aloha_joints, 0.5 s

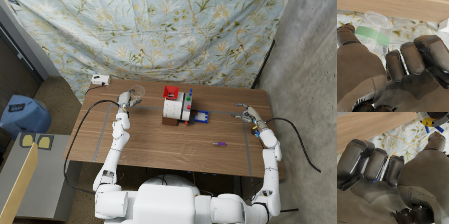R joints -54 -50 8 -80 13 13 28, 620 -392 238, 30 81 -50, -94 35 -1, 68, tips -46 -134 236, -42 -217 236, -9 -152 134, 12 -153 130, 32 -157 124. L joints 43 23 11 -94 38 22 0, 734 262 184, 55 -37 -75, 74 63 23, 70, tips -62 130 229, -63 216 229, -23 155 127, -2 156 126, 18 164 119. Camera -106 5 1329, 54 2 -84, 6 -100 1
[0.744, 0.398, 0.197, -1.638, 0.668, 0.380, -0.004, 0.74, -0.062, 0.130, 0.229, -0.063, 0.216, 0.229, -0.023, 0.155, 0.127, -0.002, 0.156, 0.126, 0.018, 0.164, 0.119, -0.946, -0.871, 0.137, -1.390, 0.229, 0.234, 0.492, 0.71, -0.046, -0.134, 0.236, -0.042, -0.217, 0.236, -0.009, -0.152, 0.134, 0.012, -0.153, 0.130, 0.032, -0.157, 0.124]

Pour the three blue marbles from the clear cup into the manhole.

[0.841, 0.363, 0.117, -1.616, 0.569, 0.405, 0.070, 0.73, -0.062, 0.130, 0.229, -0.064, 0.216, 0.229, -0.023, 0.155, 0.128, -0.002, 0.156, 0.126, 0.018, 0.164, 0.119, -0.946, -0.871, 0.137, -1.390, 0.229, 0.234, 0.492, 0.74, -0.046, -0.135, 0.236, -0.042, -0.216, 0.236, -0.009, -0.152, 0.134, 0.012, -0.153, 0.130, 0.032, -0.157, 0.124]
